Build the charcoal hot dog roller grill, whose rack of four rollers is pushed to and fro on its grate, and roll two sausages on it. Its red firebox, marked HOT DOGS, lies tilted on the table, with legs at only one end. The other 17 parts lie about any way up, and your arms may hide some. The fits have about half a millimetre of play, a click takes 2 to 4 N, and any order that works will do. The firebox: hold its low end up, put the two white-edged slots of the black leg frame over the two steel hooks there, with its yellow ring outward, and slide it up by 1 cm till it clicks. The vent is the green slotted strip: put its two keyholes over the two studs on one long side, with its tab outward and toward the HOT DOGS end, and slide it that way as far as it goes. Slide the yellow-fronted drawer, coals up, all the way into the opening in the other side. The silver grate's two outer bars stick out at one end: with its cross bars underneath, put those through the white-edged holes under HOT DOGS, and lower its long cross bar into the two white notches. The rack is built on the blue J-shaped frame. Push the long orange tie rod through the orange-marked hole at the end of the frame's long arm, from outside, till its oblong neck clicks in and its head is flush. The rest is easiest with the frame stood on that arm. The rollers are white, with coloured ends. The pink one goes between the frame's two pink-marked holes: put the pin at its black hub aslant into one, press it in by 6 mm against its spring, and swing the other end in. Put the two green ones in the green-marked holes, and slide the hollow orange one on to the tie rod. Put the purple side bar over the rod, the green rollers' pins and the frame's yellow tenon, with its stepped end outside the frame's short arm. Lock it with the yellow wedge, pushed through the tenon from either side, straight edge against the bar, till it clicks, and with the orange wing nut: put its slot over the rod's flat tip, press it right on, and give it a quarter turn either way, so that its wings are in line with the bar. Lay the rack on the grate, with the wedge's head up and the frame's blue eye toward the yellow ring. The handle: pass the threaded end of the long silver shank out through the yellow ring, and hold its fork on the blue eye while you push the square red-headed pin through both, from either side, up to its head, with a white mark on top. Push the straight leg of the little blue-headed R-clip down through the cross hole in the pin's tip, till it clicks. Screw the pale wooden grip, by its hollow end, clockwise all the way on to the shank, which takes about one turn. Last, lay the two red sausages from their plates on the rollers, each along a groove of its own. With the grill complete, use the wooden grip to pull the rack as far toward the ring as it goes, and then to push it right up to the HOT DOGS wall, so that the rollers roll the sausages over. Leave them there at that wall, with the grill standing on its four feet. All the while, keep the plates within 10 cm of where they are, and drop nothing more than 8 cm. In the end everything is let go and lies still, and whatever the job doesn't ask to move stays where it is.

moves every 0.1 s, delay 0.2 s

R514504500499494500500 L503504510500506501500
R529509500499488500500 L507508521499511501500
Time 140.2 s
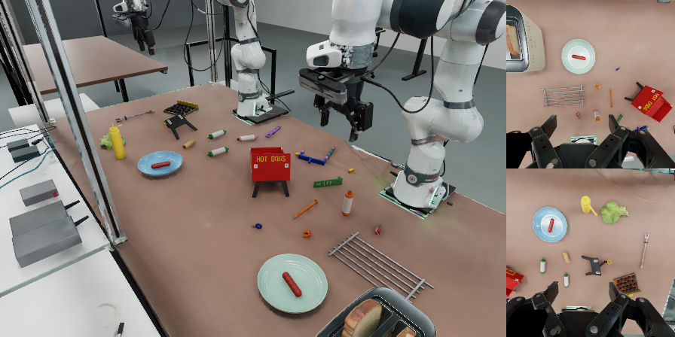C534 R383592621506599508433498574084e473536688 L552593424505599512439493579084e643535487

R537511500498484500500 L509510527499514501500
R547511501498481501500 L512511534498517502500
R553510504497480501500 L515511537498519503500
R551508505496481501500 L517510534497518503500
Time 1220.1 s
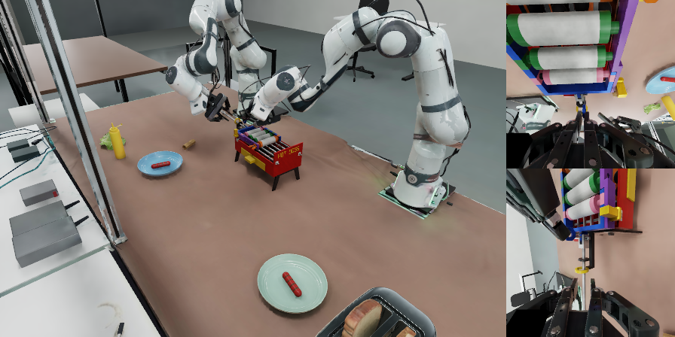C534 R473657595556570545441571462022e461549665 L491652582457567561418498443004e612550514

hold
hold
hold
hold
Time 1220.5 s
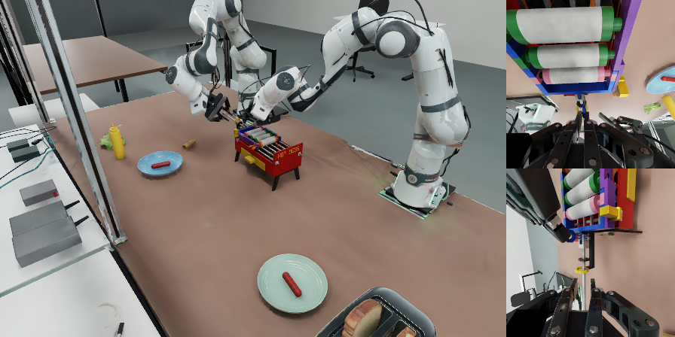C534 R473657595556570545441571462022e461549665 L490652582457567560418498443004e611550514

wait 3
L501501501
L500502500500499499496
L500504500
L500505500
L499506500
L499507501499499499496
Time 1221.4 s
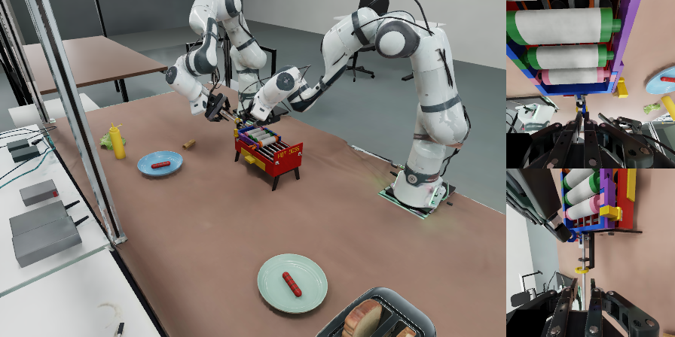C534 R473657595556570545441571462022e461549665 L490653582457567560418498443004e611550514

L498505500
L498503500
L498502500
hold
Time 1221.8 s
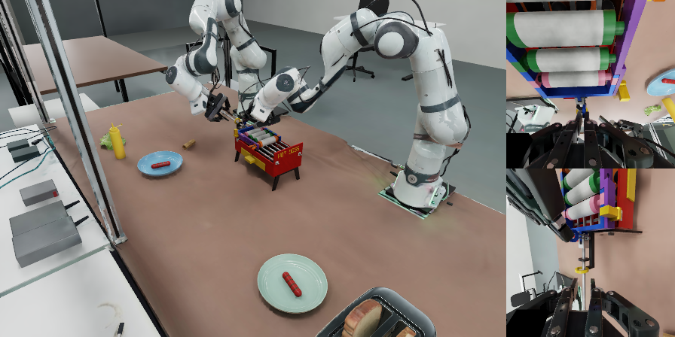C534 R473657595556570545441571462022e461549665 L490654582457568560418498443004e611551515

hold
hold
hold
hold
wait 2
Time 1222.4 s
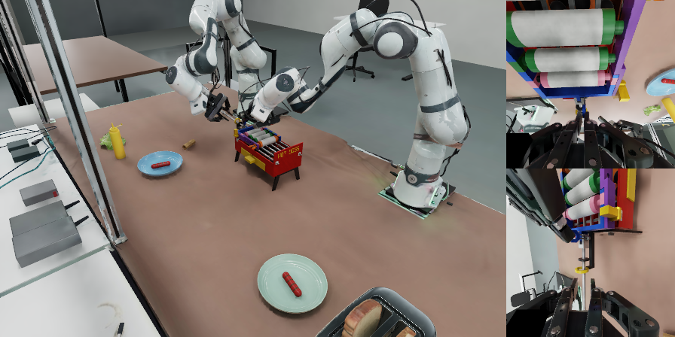C534 R473657595556570545441571462022e461549665 L490654582457568560418498443004e610551515

hold
hold
hold
hold
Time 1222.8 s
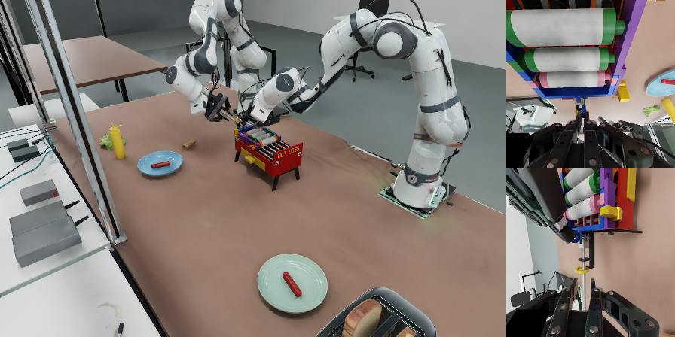C534 R473657595556570545441571462022e461549665 L490654582457568559418498442004e610551515

hold
hold
hold
hold
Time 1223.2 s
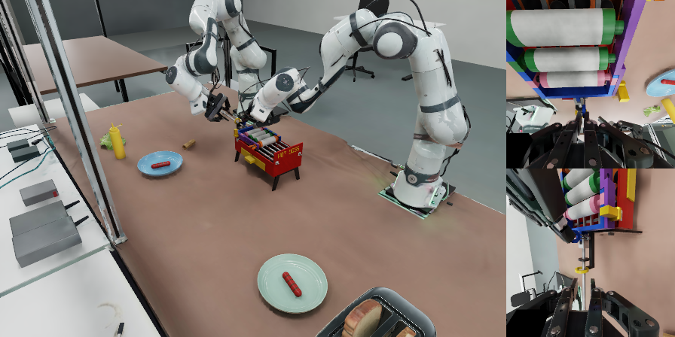C534 R473657595556570545441571462022e461549665 L490655582457568559418498442004e610551515

hold
hold
hold
hold
hold
hold
hold
L501500500
hold
hold
hold
hold
hold
L501501500
L502501499
L502501500
L502500500
L502500500
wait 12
L500499499
L500499498
L500499498
hold
hold
hold
hold
hold
hold
hold
hold
hold
hold
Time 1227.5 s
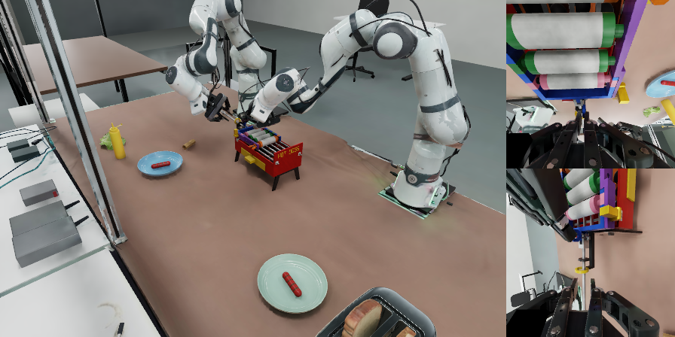C534 R473657595556570545441571462022e461549665 L490655582457568559418498442004e610551515

hold
hold
hold
L501500501
L501501501
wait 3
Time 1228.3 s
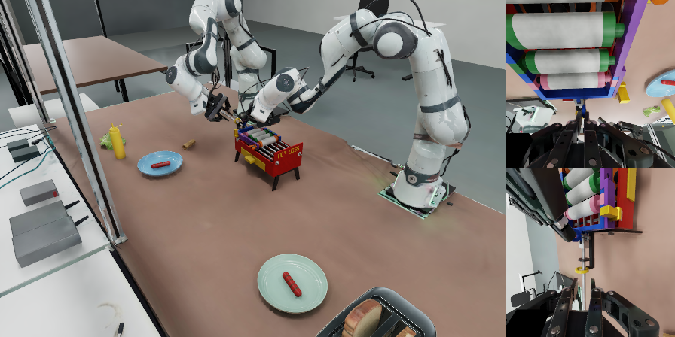C534 R473657595556570545441571462022e461549665 L490655582457568559418498442004e610551515

hold
L499502500
L499503500
L499503501
L499502501
L499502501
L499502501
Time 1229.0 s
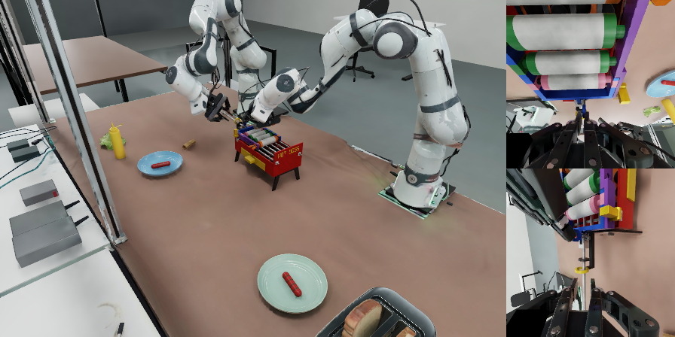C534 R473657595556570545441571462022e461549665 L491655582457568559418498442004e610551515

L498502501
L498502501
L498502501
L498502501
L498502501
L498502501
L498502501
L498502501
L498502501
L498502501
L498502501
L498501501
L498501501
L498500501
L498500501
L498500501
L498500501
L498500501
L498500501
L498500501
L498500501
L498501501
L498502501
L498502500
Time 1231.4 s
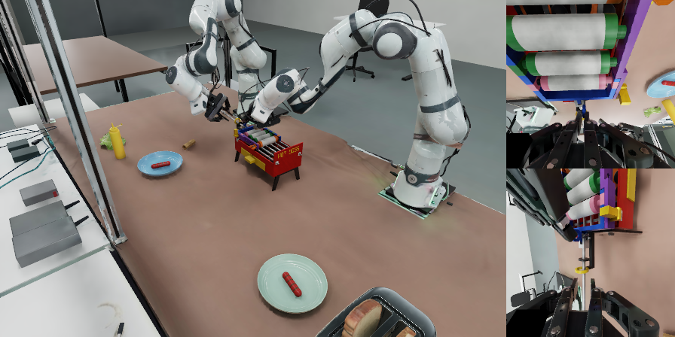C534 R473657595556570545441571462022e461549665 L490656582457568559418498442004e610551515

hold
hold
L499498500
L499498500
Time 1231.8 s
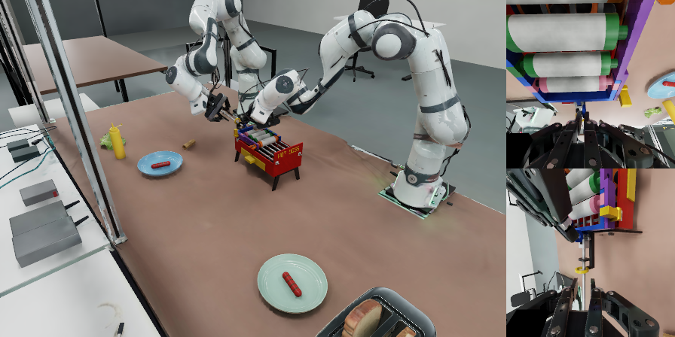C534 R473657595556570545441571462022e461549665 L490657582457568559418499442004e609552515

hold
hold
hold
L499500499
L499502499
L500502499
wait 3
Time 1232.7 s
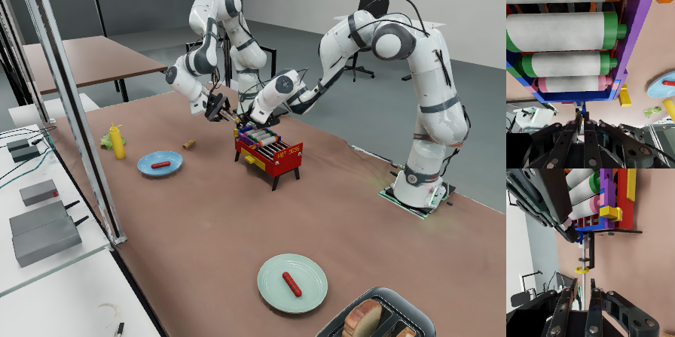C534 R473657595556570545441571462022e461549665 L490656582457568559418498443004e609552515

L499502500
L499504500
L499503500
L499503500
L500503500
L500503499
